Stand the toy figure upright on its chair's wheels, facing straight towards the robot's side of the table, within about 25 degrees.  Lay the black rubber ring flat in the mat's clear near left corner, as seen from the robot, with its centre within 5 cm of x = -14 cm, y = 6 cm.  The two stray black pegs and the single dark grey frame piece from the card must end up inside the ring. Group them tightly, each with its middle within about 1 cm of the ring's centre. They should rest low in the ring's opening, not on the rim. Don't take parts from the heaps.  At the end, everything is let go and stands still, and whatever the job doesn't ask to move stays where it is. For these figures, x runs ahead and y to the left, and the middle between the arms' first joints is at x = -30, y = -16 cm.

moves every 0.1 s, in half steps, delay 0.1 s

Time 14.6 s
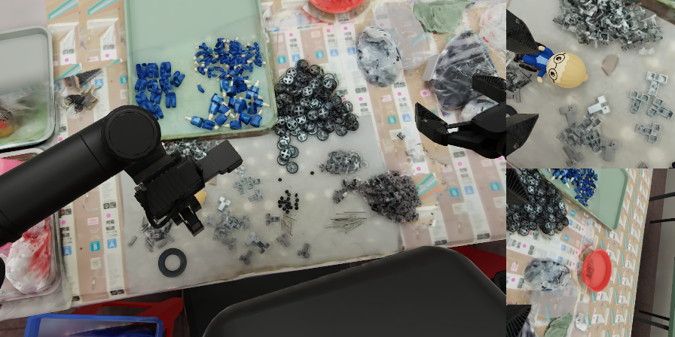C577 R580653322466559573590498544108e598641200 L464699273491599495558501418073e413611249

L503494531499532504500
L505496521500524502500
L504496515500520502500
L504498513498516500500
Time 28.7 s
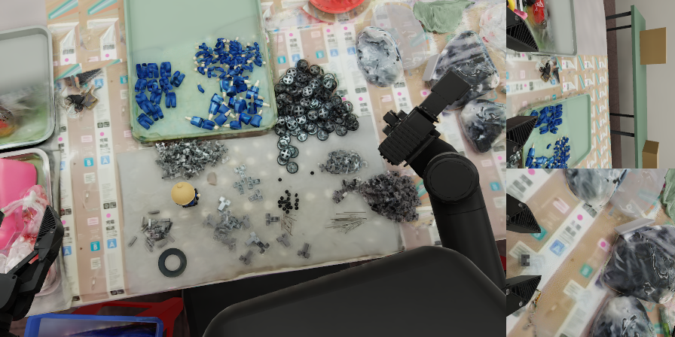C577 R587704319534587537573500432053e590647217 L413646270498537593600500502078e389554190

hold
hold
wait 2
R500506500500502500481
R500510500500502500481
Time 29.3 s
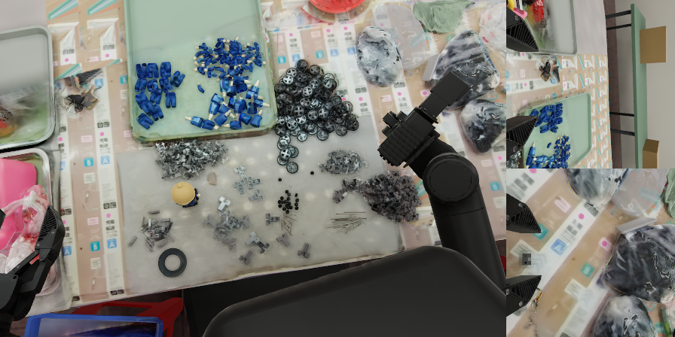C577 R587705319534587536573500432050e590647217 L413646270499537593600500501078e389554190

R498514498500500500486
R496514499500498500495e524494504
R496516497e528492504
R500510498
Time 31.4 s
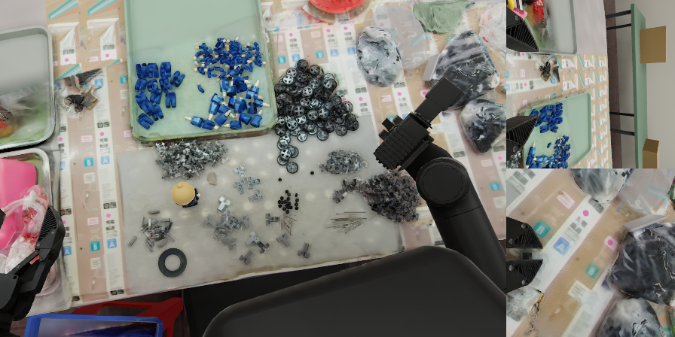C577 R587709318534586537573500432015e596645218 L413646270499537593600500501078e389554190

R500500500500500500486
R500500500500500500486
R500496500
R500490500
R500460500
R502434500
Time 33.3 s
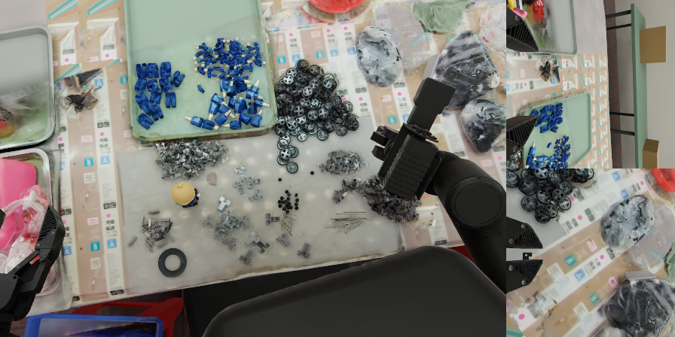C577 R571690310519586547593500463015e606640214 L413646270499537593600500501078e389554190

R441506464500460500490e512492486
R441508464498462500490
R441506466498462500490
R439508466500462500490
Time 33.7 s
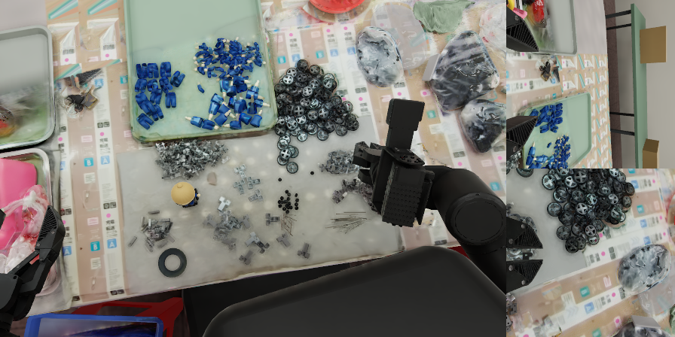C577 R559691303505587550600500490015e610638213 L413646270499537593600500501078e389554190

R441508466500462500490
R441508462500460500490
R443504467500460500490
R440504468500462500490e503500517
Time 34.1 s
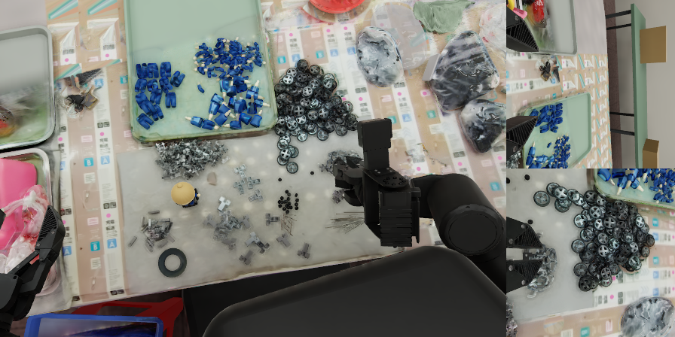C577 R547693296491587549598500518015e613636215 L413646270499537593600500501078e389554190

R440504470502462500490e499504520
R438504468500462500490
R438504468500462500490
R438504472502462500490
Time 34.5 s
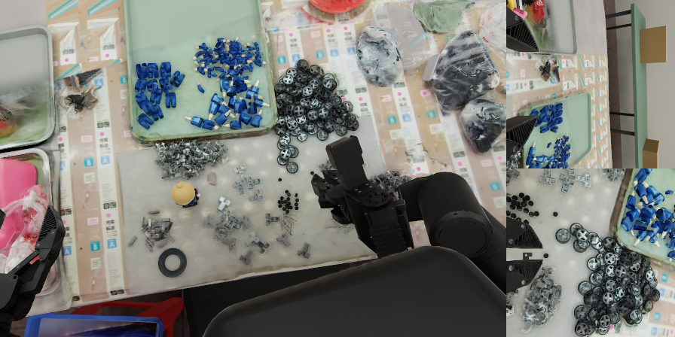C577 R535694289478587545590500544015e614636219 L413646270499537593600500501078e389554190

R440504470502460500490
R440504470500460500490
R440504470500462500490
R438504470502462500490
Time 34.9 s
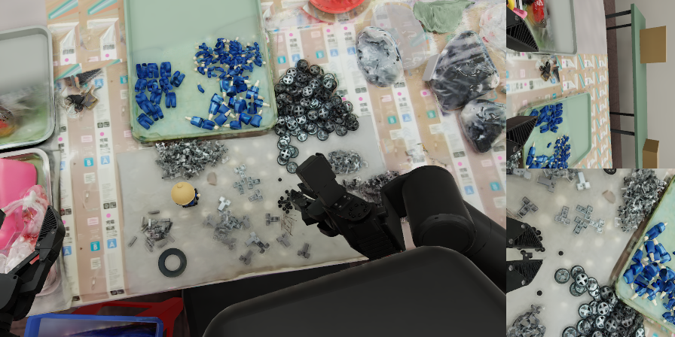C577 R523695283467587537574500567015e613636228 L413646270499537593600500501078e389554190

R440504470502462500490
R440506468500460500490
R442506471500460500490
R440504472502462500490
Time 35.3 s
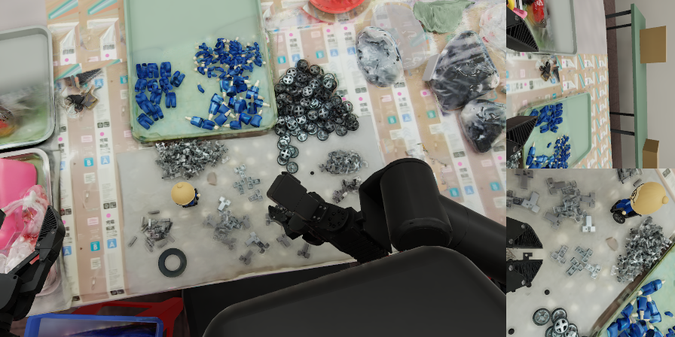C577 R511697276458587526552500585015e610637238 L413646270499537593600500501078e389554190

R440504472502462500490
R438504468500460500490e470490576
R440504470502460500490e465486580
R439504474502462500490
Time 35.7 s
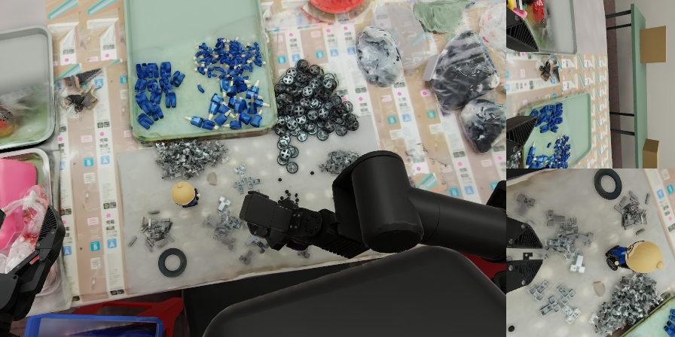C577 R499698269452587513527500596015e604636250 L413646270499537593600500501078e389554190

R440504470502462500490
R438504470502460500490
R438504470502460500490
R439504474502462500490
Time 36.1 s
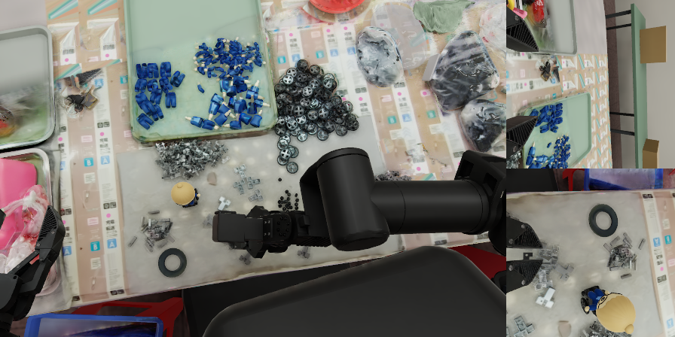C577 R487700262450587499499501600015e595633263 L413646270499537593600500501078e389554190

R439504474502462500490
R439506474502466500490
R439506474502470500490
R437506474502478500490
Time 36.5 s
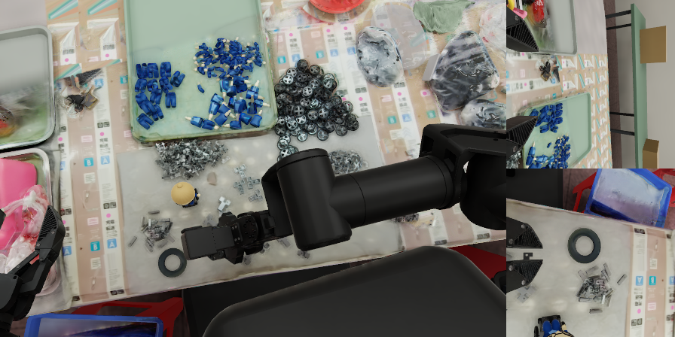C577 R475701256452587487474501597015e582630274 L413646270499537593600500501078e389554190

R437506476502486500490
R438506472500490500490
R445504475
R458502481
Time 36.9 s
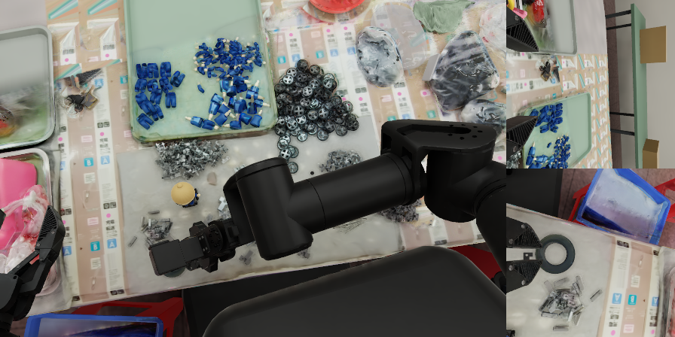C577 R463702250453587483465500594015e569629275 L413646270499537593600500501078e389554190

R470508485
R476512486
R478512486
R481508491
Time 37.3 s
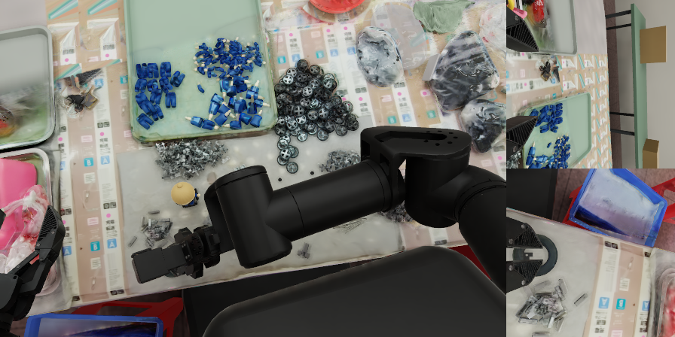C577 R457704248454587483465500594015e562630274 L413646270499537593600500501078e389554190

R487508494
R493510495
R495512493
R493512493
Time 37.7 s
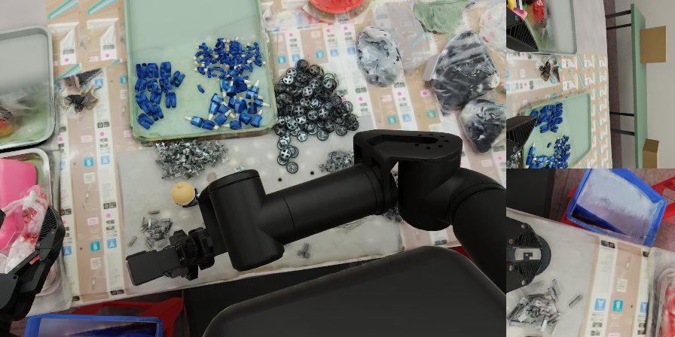C577 R454706247453587483465500594015e560631273 L413646270499537593600500501078e389554190

R495508495
R497508495
R497510495
R497506493
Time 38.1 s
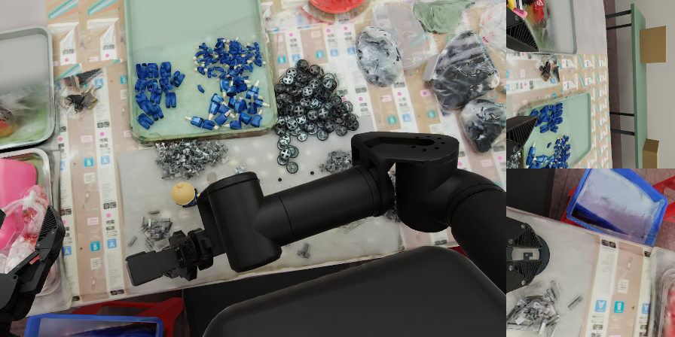C577 R454708247453587483465500594015e560631272 L413646270499537593600500501078e389554190

R497502495
R499500496
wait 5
R499500496
R497502491
R497502493
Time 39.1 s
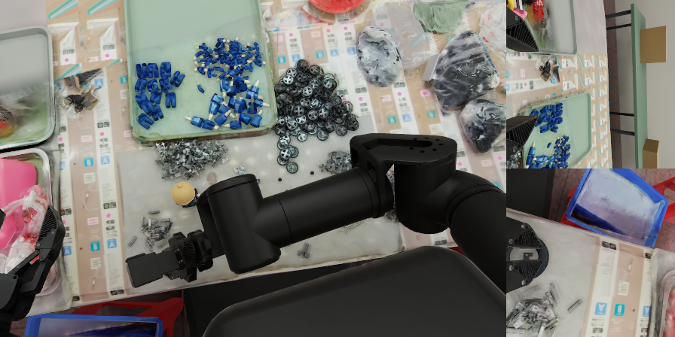C577 R454708246453587482465500594015e559631272 L413646270499537593600500501078e389554190

hold
R501502504502500500514
R500502502502500500508
R500502502500500500506
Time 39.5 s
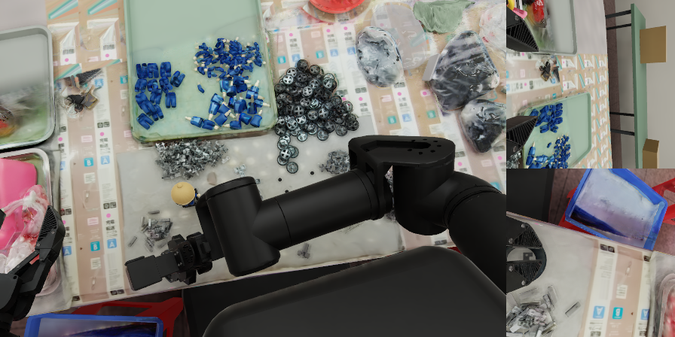C577 R453709245453587482465500593019e559632271 L413646270499537593600500501078e389554190

R500500502
hold
hold
R502488502
R502476502
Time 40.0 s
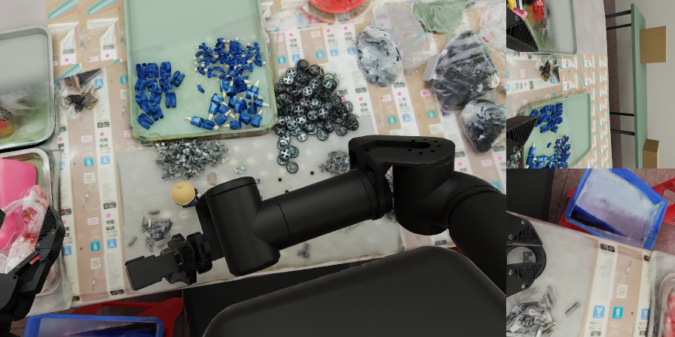C577 R453708245453587482464500593022e559632272 L413646270499537593600500501078e389554190

R513470510
R525470518502502500500
R556458533502506500500
R573442540500506500500
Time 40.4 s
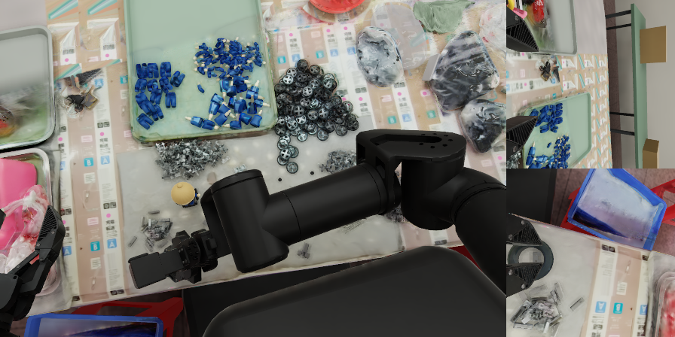C577 R458703247454587482465500594022e563630273 L413646270499537593600500501078e389554190

R572450544502506500500
R559460538
R549474526500504502500
R550488530
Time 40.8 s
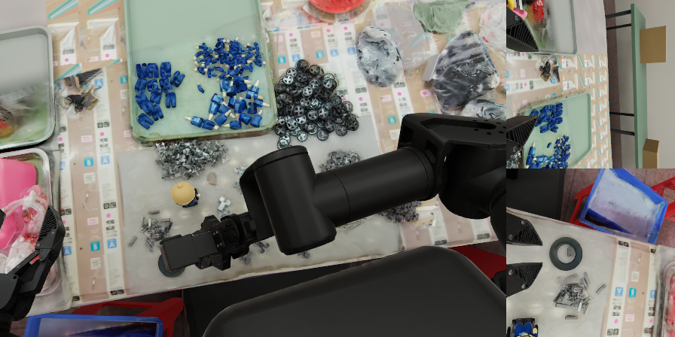C577 R471694254453587484468500595022e577627277 L413646270499537593600500501078e389554190

R558500531500504500500
R563508538
R559510538500504500500
R558510542502506500500
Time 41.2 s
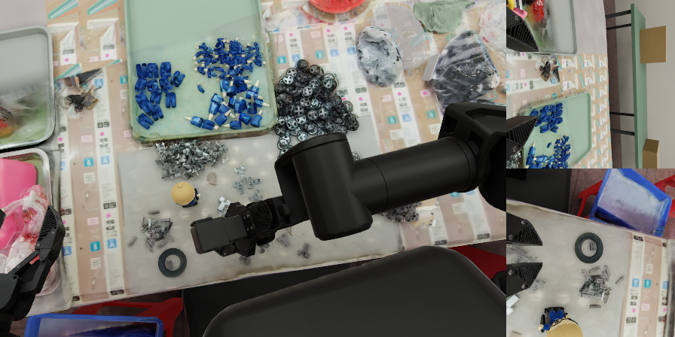C577 R482694260452586485471500596022e590623278 L413646270499537593600500501078e389554190

R558510542
R559510540500504498511
R560510544500506498511
R558510542500504500508
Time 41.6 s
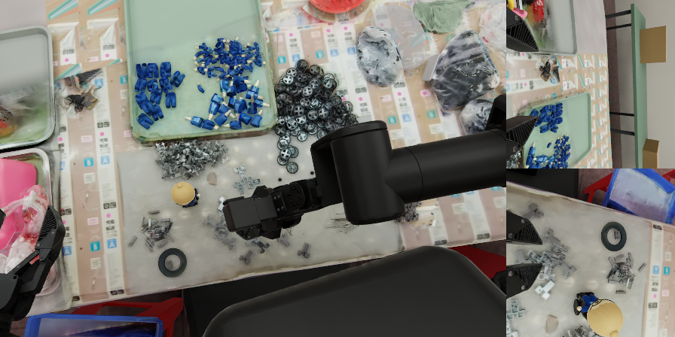C577 R495696269451586487474500597030e603616277 L413646270499537593600500501078e389554190

R558512542500504500500
R558512544500506498500
R560512544500506498500e546480477
R558510544e545482473
